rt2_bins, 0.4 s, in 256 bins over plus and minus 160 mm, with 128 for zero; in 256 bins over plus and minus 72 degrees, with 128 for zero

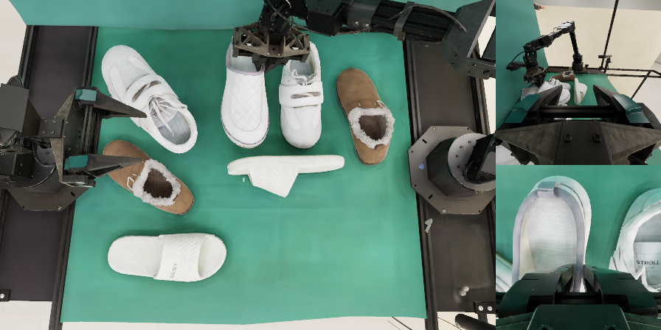R 211 -19 108, -7 18 -98, 3 -98 -18, 6. L 0 186 275, -1 -100 -6, -100 1 4, 69. Camera -149 10 767, 21 0 -98, 1 -100 0

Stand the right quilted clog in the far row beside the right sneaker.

0 127 128 112 128 128 128 255 128 128 128 128 128 128 0
